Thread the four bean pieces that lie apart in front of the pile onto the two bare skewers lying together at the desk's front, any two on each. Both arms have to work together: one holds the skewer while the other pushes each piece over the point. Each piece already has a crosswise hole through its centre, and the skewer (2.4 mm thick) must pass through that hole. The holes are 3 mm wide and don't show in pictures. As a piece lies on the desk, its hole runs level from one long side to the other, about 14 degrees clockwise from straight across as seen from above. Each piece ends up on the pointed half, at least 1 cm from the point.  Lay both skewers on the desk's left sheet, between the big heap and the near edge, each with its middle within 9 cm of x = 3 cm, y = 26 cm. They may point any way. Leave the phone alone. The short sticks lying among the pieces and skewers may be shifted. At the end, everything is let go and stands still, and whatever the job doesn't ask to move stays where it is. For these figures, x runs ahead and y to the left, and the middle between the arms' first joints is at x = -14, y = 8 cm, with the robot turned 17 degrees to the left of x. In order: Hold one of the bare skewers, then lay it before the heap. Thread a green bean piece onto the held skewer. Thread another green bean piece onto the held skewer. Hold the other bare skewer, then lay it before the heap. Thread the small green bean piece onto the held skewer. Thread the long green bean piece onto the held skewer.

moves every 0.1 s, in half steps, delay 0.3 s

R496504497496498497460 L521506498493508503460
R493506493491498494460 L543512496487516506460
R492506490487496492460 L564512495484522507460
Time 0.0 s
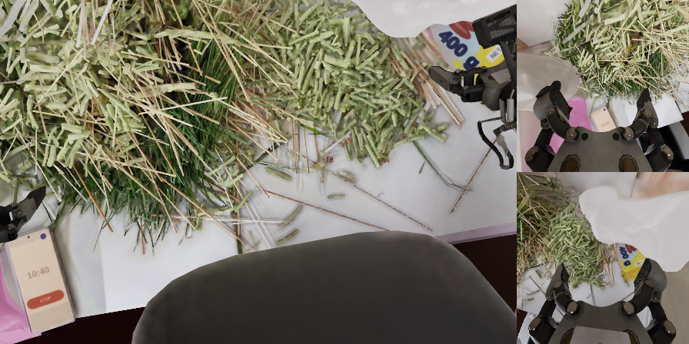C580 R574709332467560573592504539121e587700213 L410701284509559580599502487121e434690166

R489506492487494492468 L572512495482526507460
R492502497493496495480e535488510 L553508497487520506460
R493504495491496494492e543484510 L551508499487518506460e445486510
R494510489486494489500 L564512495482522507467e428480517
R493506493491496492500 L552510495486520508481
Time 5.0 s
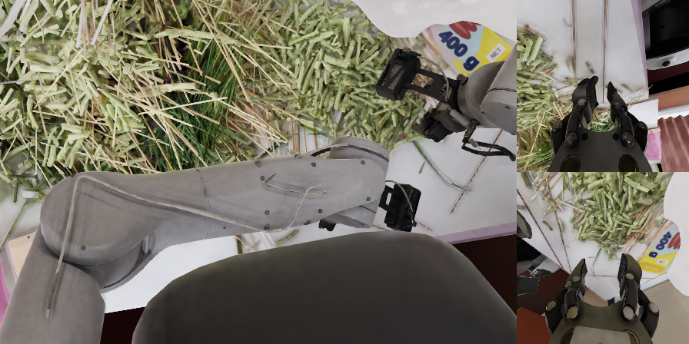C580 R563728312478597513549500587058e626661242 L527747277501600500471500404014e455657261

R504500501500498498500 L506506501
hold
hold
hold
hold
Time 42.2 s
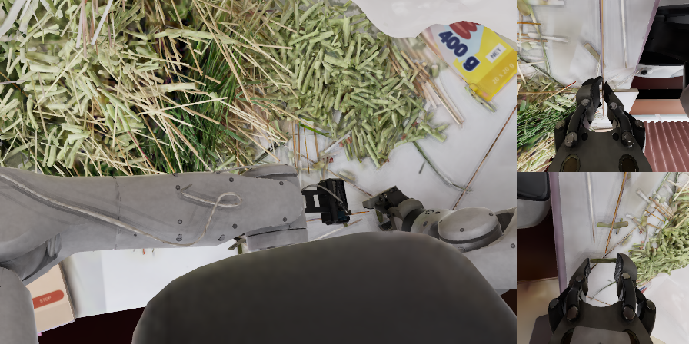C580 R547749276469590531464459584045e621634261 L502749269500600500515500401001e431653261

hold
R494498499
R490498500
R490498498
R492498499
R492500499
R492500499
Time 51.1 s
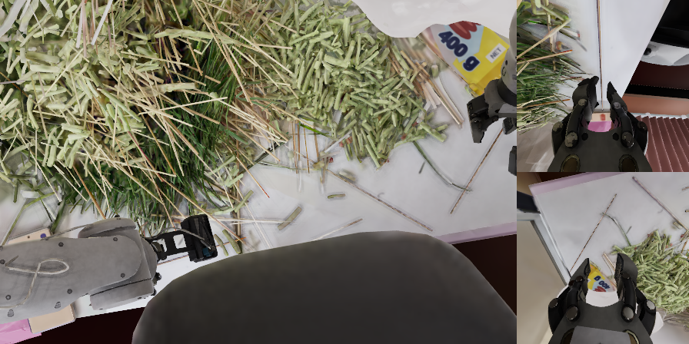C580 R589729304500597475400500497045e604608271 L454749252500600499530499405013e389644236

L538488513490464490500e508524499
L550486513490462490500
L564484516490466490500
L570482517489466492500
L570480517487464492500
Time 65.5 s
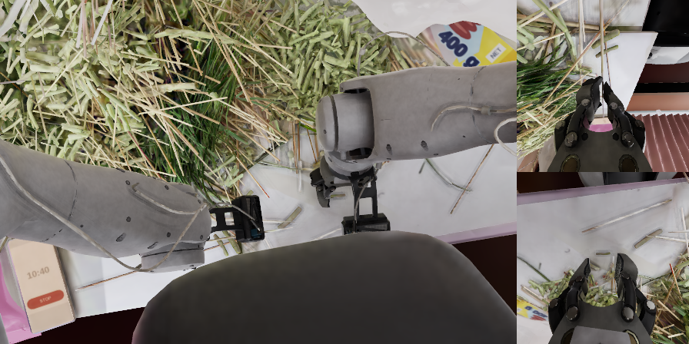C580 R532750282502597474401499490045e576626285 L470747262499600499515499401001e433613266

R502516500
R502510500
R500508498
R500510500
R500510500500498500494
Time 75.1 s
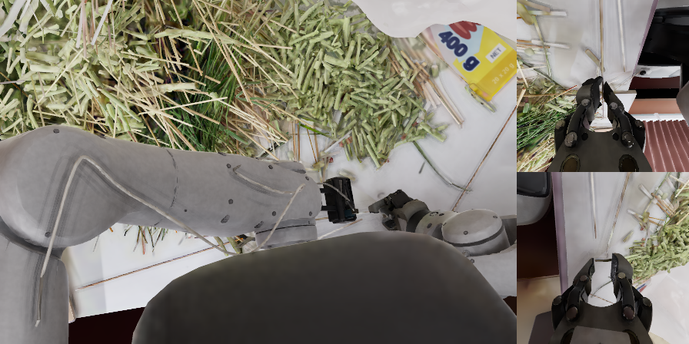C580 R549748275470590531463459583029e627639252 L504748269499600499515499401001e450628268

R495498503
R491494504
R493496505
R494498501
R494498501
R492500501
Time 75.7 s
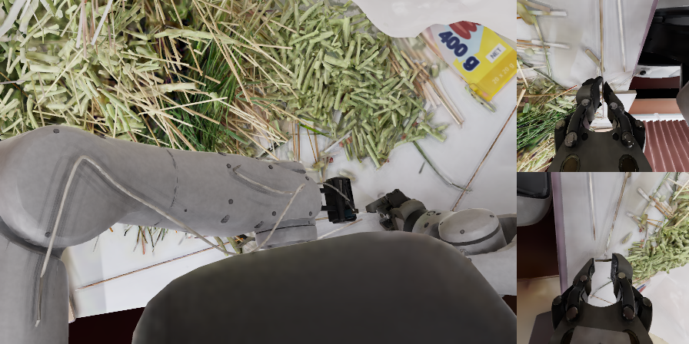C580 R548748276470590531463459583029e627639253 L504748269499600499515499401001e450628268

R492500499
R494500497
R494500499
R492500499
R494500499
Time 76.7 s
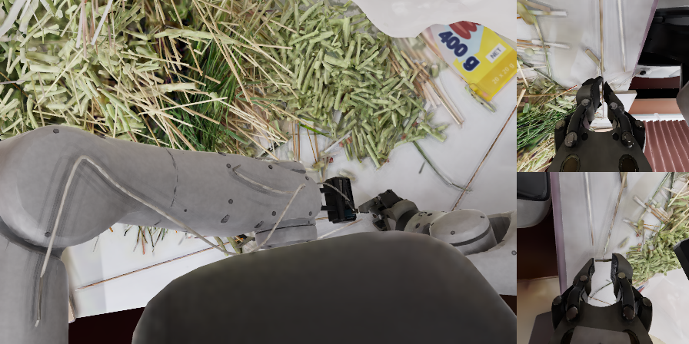C580 R545748275470590531463459583029e624640256 L504748269499600499515499401001e450628268

R486500498
R486500498
R488500498
R488500498
R486500498
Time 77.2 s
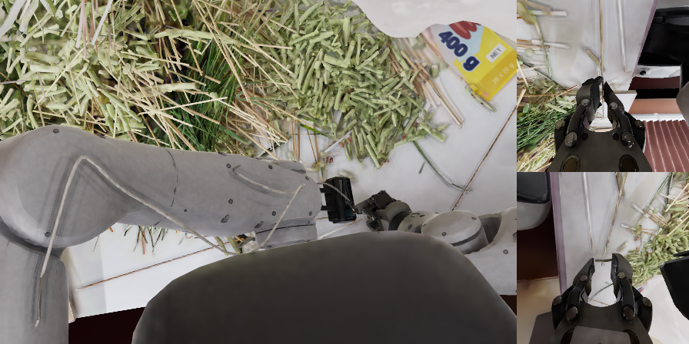C580 R542748275470590531463459583029e623641258 L504748269499600499515499401001e450628268

R488500498
R488500498
R488500498
R488500498
R488500498
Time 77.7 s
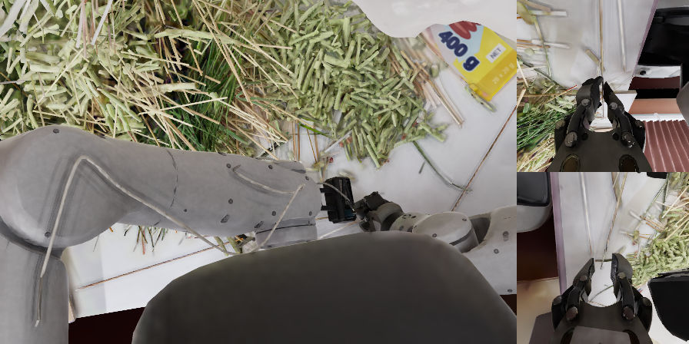C580 R539748275470590531463459583029e620642261 L504748269499600499515499401001e450628268

R486500498
R488500498
R494500499e500508498
Re503506494
hold
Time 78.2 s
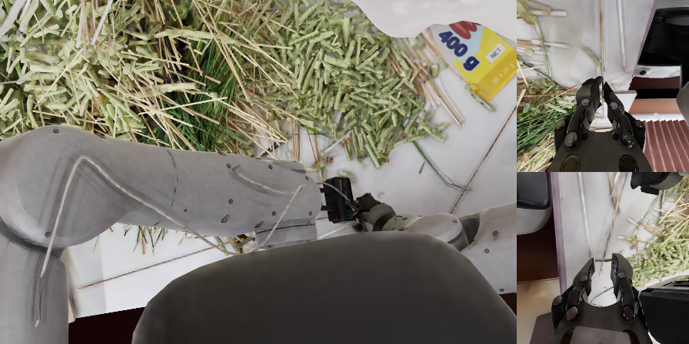C580 R536748274470590531463459583029e618643263 L504748269499600499515499401001e450628268

hold
hold
R502502500502502500516
R502502500502502500516
R502502498500500500512
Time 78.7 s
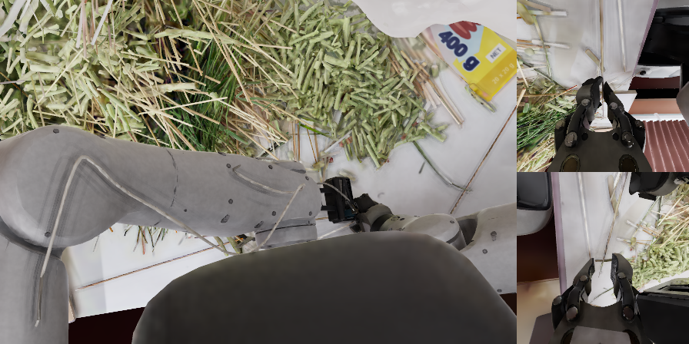C580 R535747274470590531463459583029e618644262 L504748269499600499515499401001e450628268

hold
hold
hold
hold
L474500495
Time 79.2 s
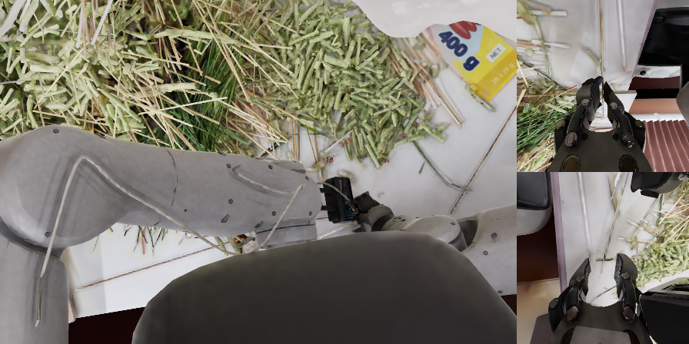C580 R536748274470590532463458583044e618644262 L504748269499600499515499401001e449627268

L447498488
R496488497498502500500 L427496487
R493474493 L425494486
R489468494500504502500 L431496488e438488493
R488482498495514503500 L431496488e437492491
R489492502493522505500 L428496483
R487496502493522505500 L431496486
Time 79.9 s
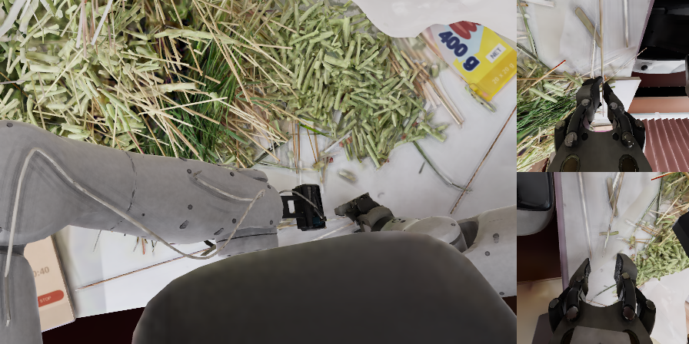C580 R535745273471590531464459584044e619644262 L491748266499600499515499401001e440624268

R486498498491522504523 L431496488
R484500499491524504523 L428494485
R486500499491522503513 L431496486
R484500499491522504500 L431496486e441490475
R482498501493524505500e492522501 L428494485e436490472
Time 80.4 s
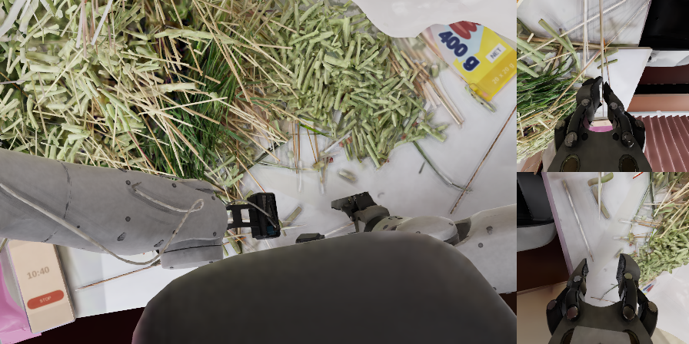C580 R533743273473591531484464592059e617645263 L474747263500600499515499401001e426620265

R484498499493522505500 L432496484
R478500496489526506500 L436496484
R476502500487532506500 L436496484
R471500501487534506500 L459496491
R474500499487534506500 L486498498
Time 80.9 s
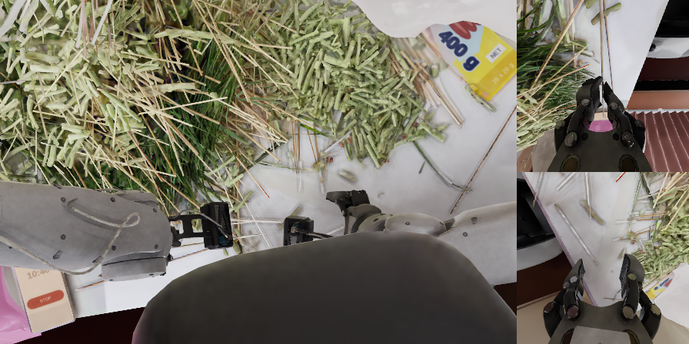C580 R530743273477593530507471596066e615650264 L457746259499600499515499401001e413617260

R474502499488534508500
R474502499488534508500
R472504499486534508500
R469504501486534508500
R465508500489528506500e477542494
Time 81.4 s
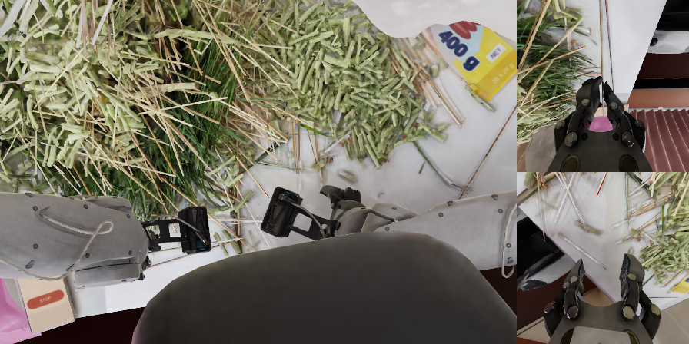C580 R524744274481595526539483591066e610656265 L451745258499600499515499401001e409614257

R464510500493520505500e475544493
R466510496493516503500
R472508497493512503500
R478506498495508503500
R484506499495508503500
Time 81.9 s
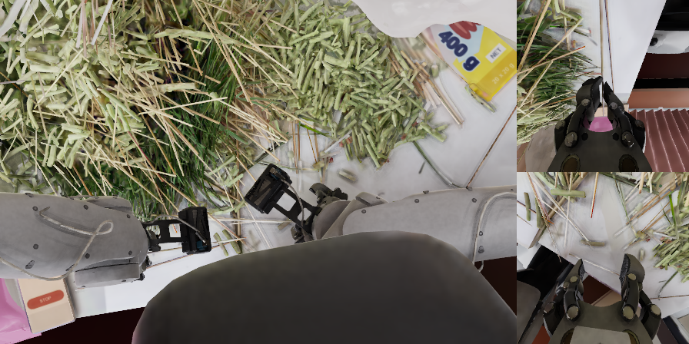C580 R517745275482596522561493579066e605664265 L451745258499600499515499401001e409614257

R484506497495508503500e492526486
R486506499498510502500e493530484
R487508496496510501500
R487506496495508503500
R488504498498506502500
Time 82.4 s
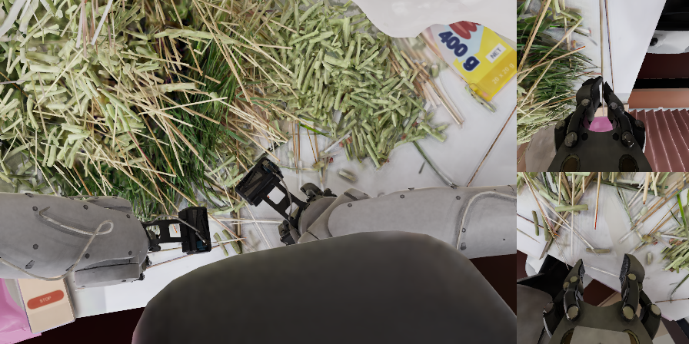C580 R513747275483596520569497572066e601669264 L451745258499600499515499401001e409614257

R492502499
R494500497e499510492
Re502508490
R499500496
hold
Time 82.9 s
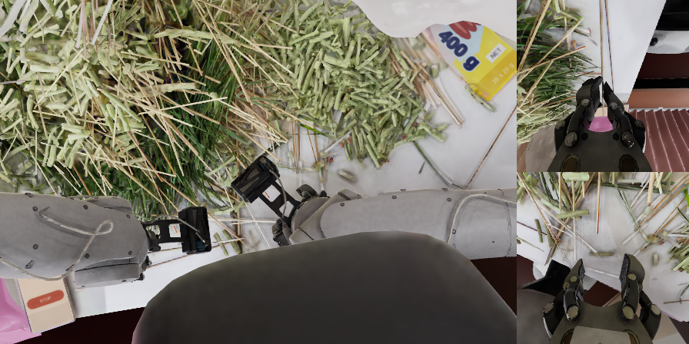C580 R511749275483596520572499569066e600672263 L451745258499600499515499401001e409614257

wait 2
R498512500
R498524498
R498524498
R499520496e500520480
R498518498e500522478
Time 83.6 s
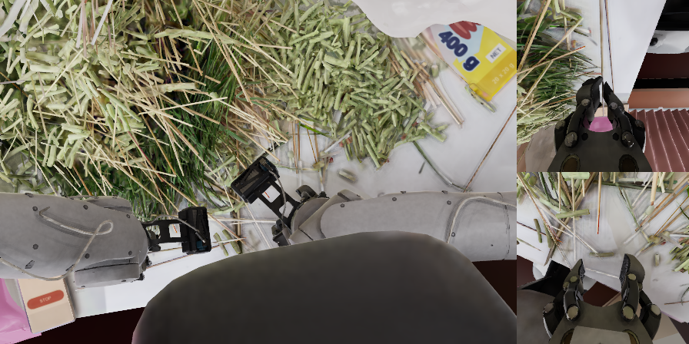C580 R511751275483597520572499569066e600674261 L451745258499600499515499401001e409614257

R499516494
R499510496
R498508500
R498510502
R498510502500502502494e499516482
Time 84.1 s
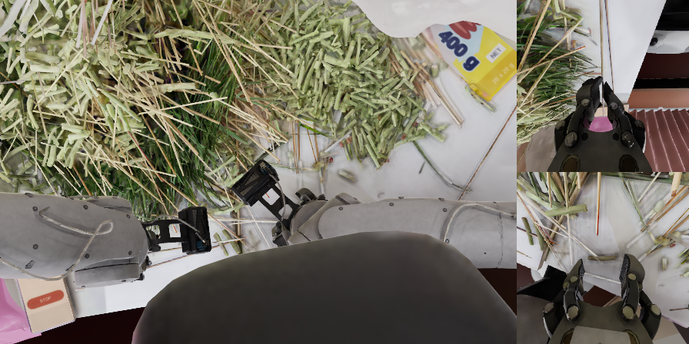C580 R511754274483597519572499569066e599677258 L451745258499600499515499401001e409614257

R498508500500502502494e500518480
R499508496
R500506498
hold
hold
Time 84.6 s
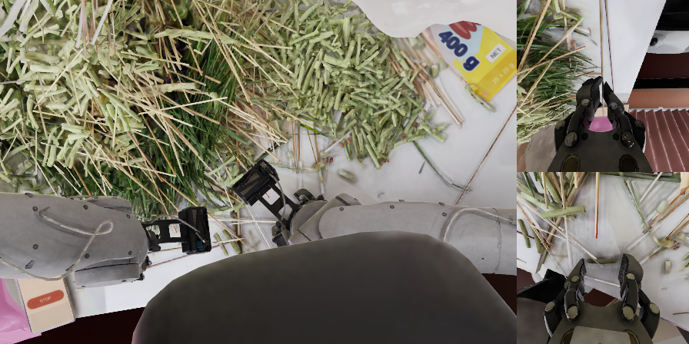C580 R511757274482597519573500569061e600679255 L451745258499600499515499401001e409614257

hold
hold
R498502500
R498504500
hold
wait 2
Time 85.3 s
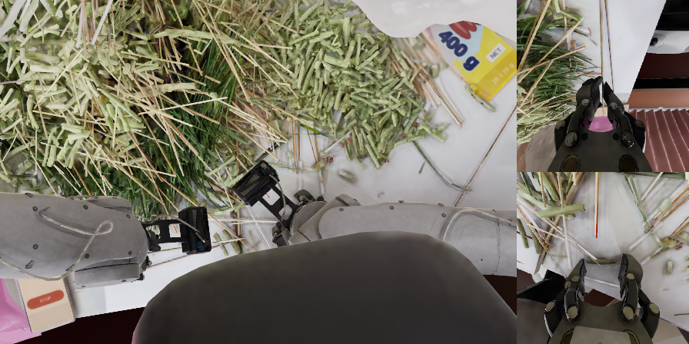C580 R511757274482596519573500569061e599680255 L451745258499600499515499401001e409614257

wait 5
R502502498498500498492
R502502498498500498492
R502502498500500500494
R504504499
R504504499
R504502499
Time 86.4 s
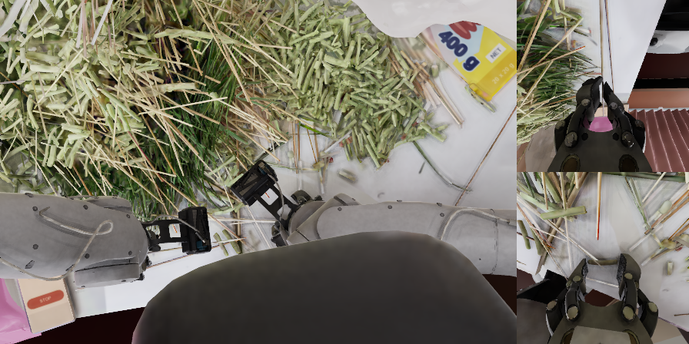C580 R511757274482596519573500569054e599680255 L451745258499600499515499401001e409614257

R505502497
R504504499498500498495
R502504498
R502502498
R502502498500500500507
R502504498
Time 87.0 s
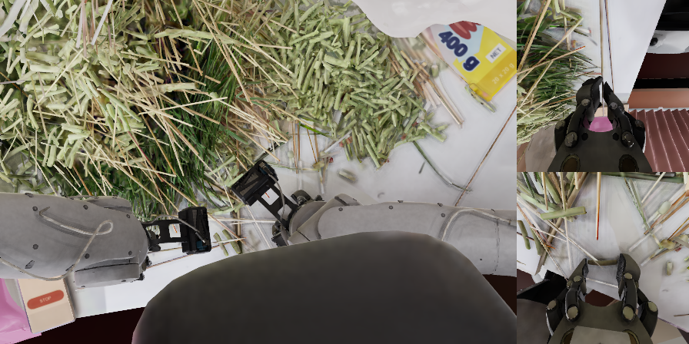C580 R511757275482596520573500569053e599680255 L451745258499600499515499401001e409614257

R503504496498500498490
R505502497
R505502497
R503504496
R503504496
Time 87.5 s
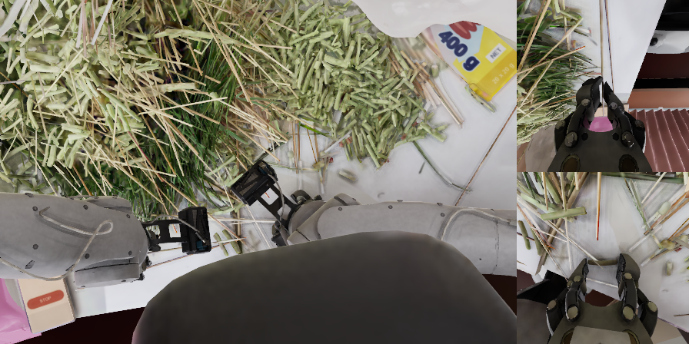C580 R511757275482596519573500569052e599679255 L451745258499600499515499401001e409614257

R503502496
R502502498
R502504498
R503504496
R503502496
R502502498
R502504498
R503504496
R513482498502490498490
R522462500507480497490
R543454510511476496490
R557458512511474496490
R553470512509480496490e549468487
R539482511511478496490e535476486
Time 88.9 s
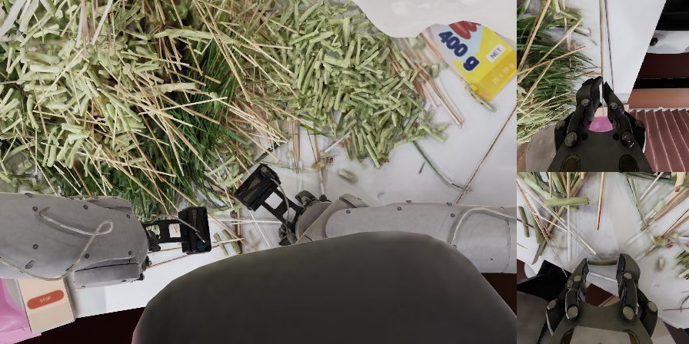C580 R514753274482596520566497575052e603676256 L451745258499600499515499401001e409614257

R529490507511470494490
R531492506513466494490
R531492510513466494490
R543494508513466494490 L526502505
R551494511513466494490 L551502511
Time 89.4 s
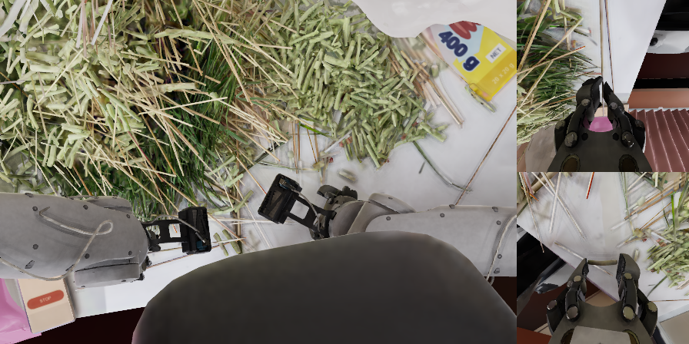C580 R524748276481595524544487589052e613668254 L451745258499600499515499401001e410614257

R553496510511472494490 L570504517
R545494512511476496490 L574506517
R537494509509480496490 L569506514e531532518
R535494508509480496490 L569504514e530534516
R533494508509476496490 L572504515
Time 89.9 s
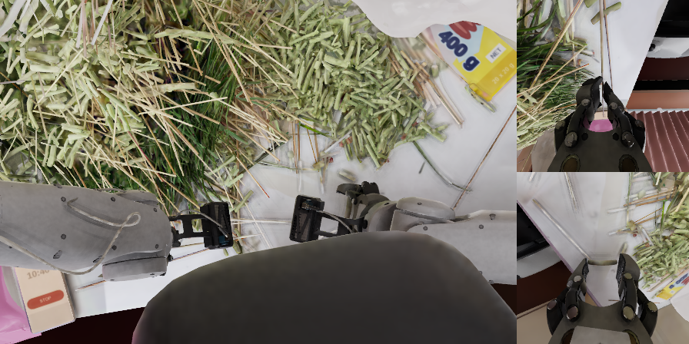C580 R535747277477593528515475596052e622659250 L460746260499600499515499401001e415617260

R531496508509478496490 L570504515
R525496507509480496490 L570506515
R522496504509478496490 L572506515
R520496504509478497490 L569504514
R524496504509478497490 L569504514e537534507
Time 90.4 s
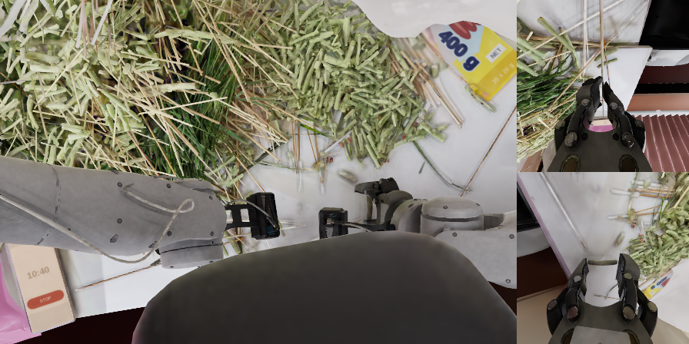C580 R543747279475592530494468594052e628653245 L477747263499600499515499401001e425624265

R528498503509478496490 L572504515e540538505
R528498503507482495490 L571504513
R523504496507484497490 L559504509
R518506493507486497490 L547504509
R517510487503488496490 L540502505
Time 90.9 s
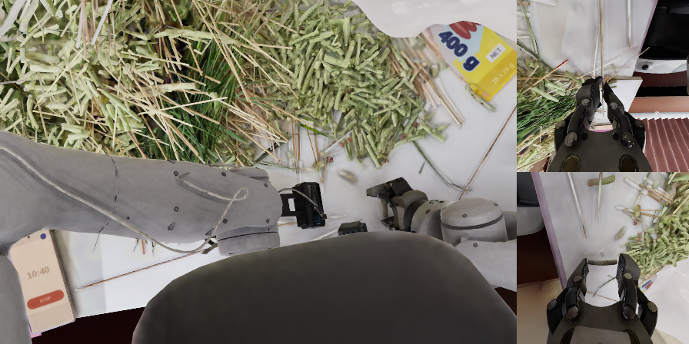C580 R549746279471591531473461588052e631648240 L494748267499600499515499401001e436631267

R510506490502492498490 L530502505
R497504493 L516502501
R485500495 L506500499
R480498496
R480498496
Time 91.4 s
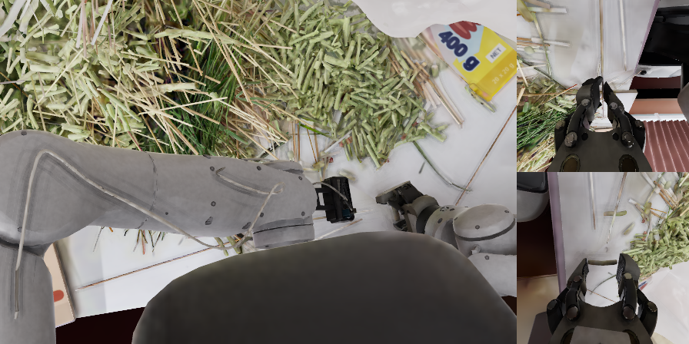C580 R553748277471590532463459583052e633646237 L504748269499600499515499401001e443634268

R482498497
R482496497
R486496499e499510496
R488498500e499510496
R488498498
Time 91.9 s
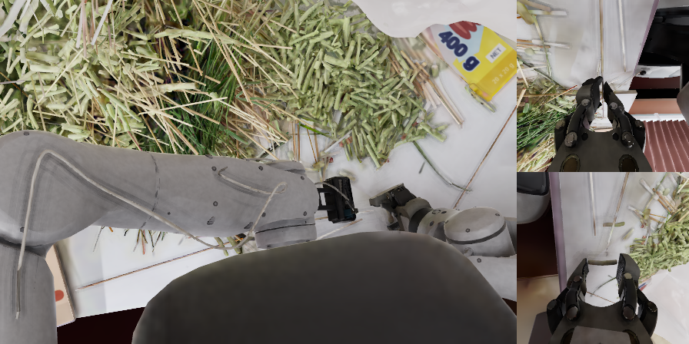C580 R550749276471590532463459583052e632648239 L504748269499600499515499401001e444635268

R490498500
R491496503
R493496503
R495496503
R496496501
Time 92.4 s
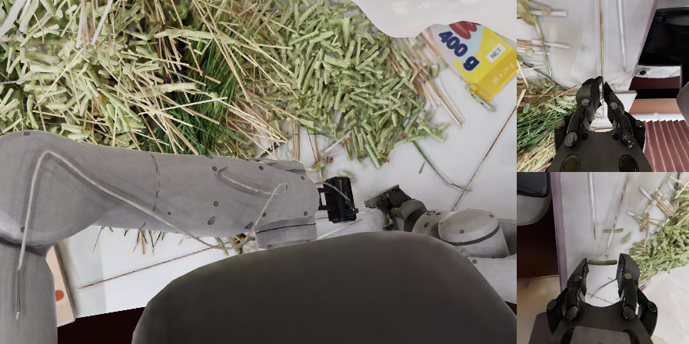C580 R548749276471590531463459583052e632649239 L504748269499600499515499401001e444635268

R496496501
R496498501
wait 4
R496498499
R494498499
R490498498
R490500498
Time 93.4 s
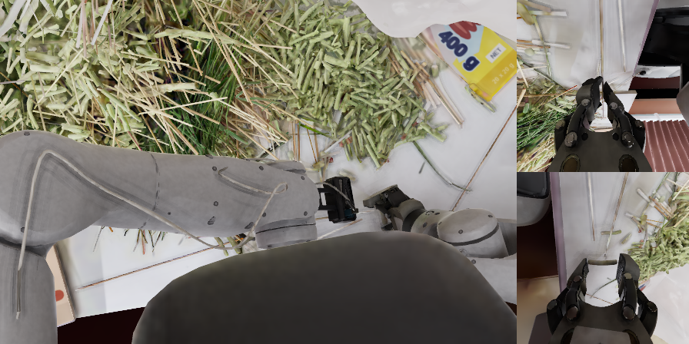C580 R548748276470590532463459583052e631650239 L504748269499600499515499401001e444635268

R490500498
R492500497
R494500497
R494500497
R492500497
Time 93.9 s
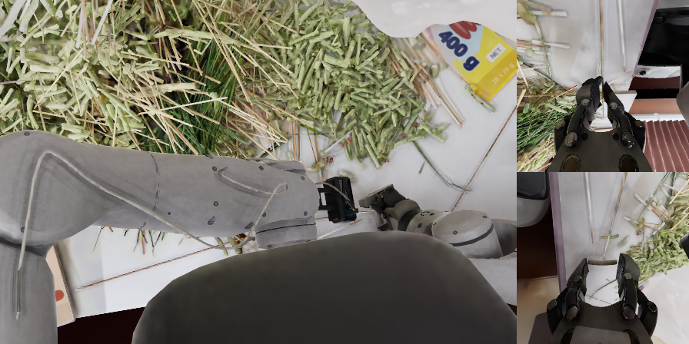C580 R546748276470590532463458583052e631651240 L504748269499600499515499401001e444635268

R492502497
R492502497
R492500497
R490500498
R486500498
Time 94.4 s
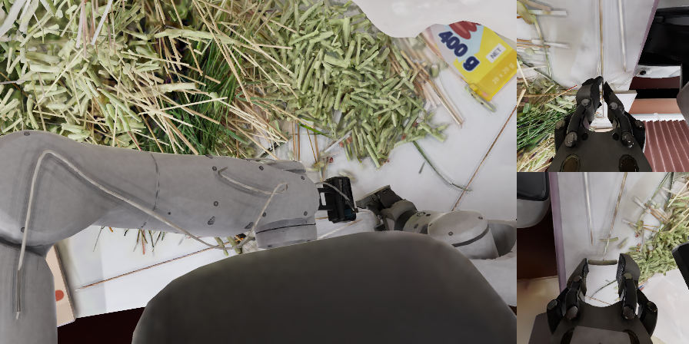C580 R544748276470590532463458583052e630652241 L504748269499600499515499401001e444635268

R487500496
R489502496
R487502496
R489500496
R489500496
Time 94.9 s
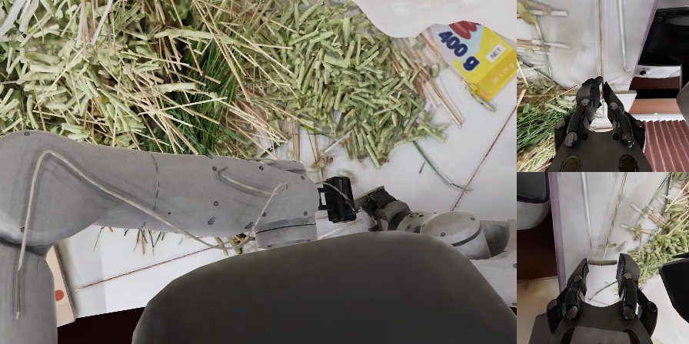C580 R542748275470590532463458583052e629653242 L504748269499600499515499401001e444635268

R489500496
R489500496
R492500497
R496502497
hold
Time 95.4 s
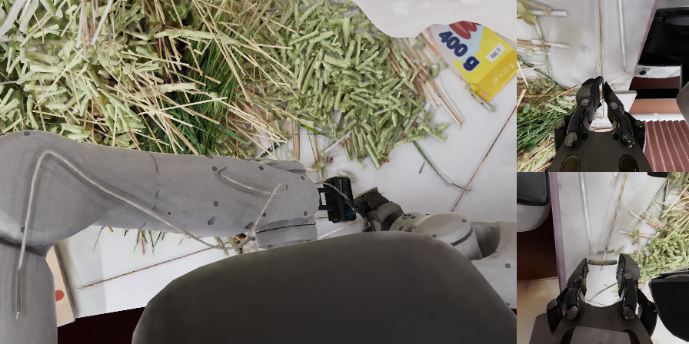C580 R539748275470590532463458583052e628655244 L504748269499600499515499401001e444635268

hold
hold
R500500500500500500515
R500500500500500500515
R500500500500500500511
hold
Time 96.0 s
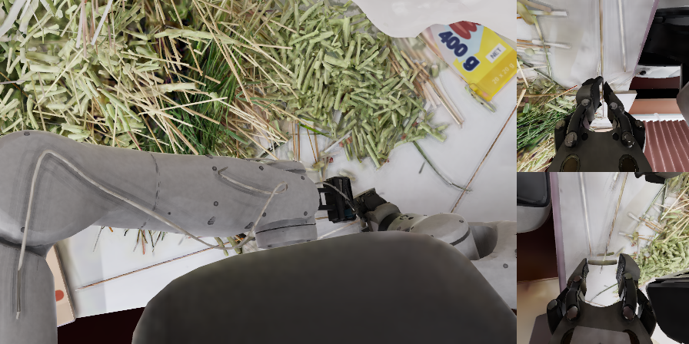C580 R539748275470590532463458583054e627655244 L504748269499600499515499401001e444635268

hold
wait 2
R507490497 L474494487
R513480494 L448488472
R511484498 L457492482
R512484502 L457492482
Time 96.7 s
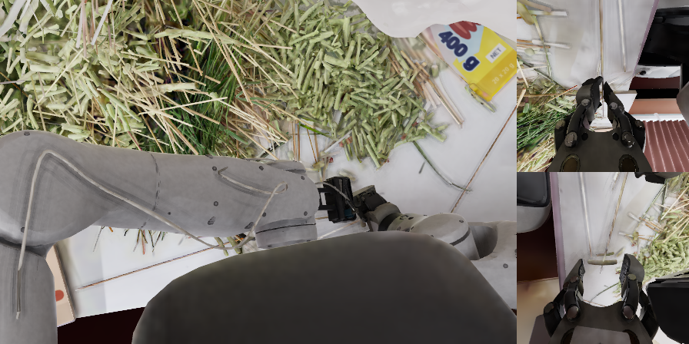C580 R539748274470590532463458583066e628655244 L504748269499600499515499401001e443634268

R516478501 L443488476
R520474502 L428488469
R514482502 L455492482e453494490
R513482504 L455496482e453500488
R515478505 L444498472
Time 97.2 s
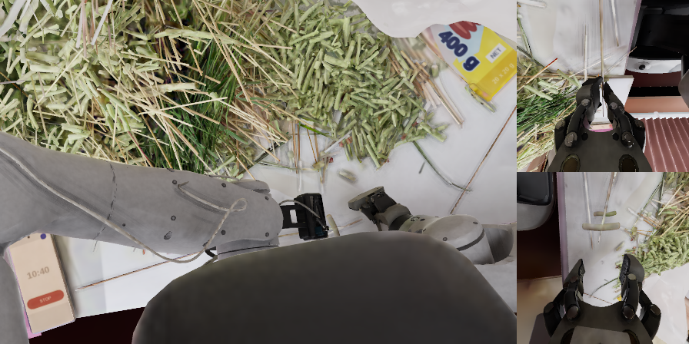C580 R542743273470590531463459583066e630651241 L492746262500600499515499401001e433630267

R519474507 L431500463
R513482506 L455498480
R515482507 L455498480500498500500
R517478505 L444500474
R521474508 L427500464
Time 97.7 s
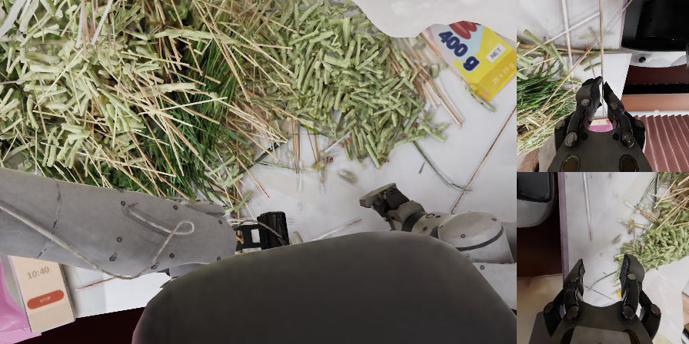C580 R545738274470590532463459583066e633646237 L479745255499600498515499401001e421628263

R513484506 L453500477e459498478
R513484506 L455502480e460500476
R515478505 L446504472500498500500
R519476507 L437506466
R515482507 L455504478
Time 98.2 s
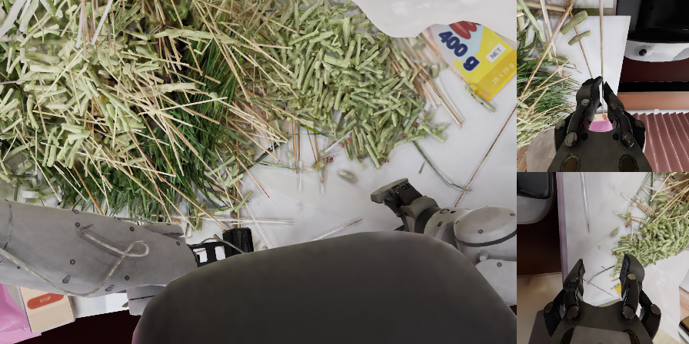C580 R549734275470590532463459583066e635642233 L466745250500600499515499401001e411625259

R513486506 L474516487
R511486506 L485528493
R509486506 L485532493
R508488503 L489526496e493524495
R506492503 L491520496e493520495
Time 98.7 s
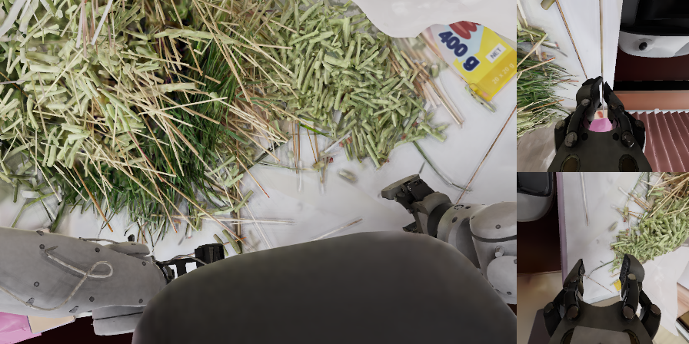C580 R552730276470590531463459583066e637638229 L456748244500600499516499401001e404625254

R504496503 L494516499
L496514501
L498514502
L498510500
L498510502
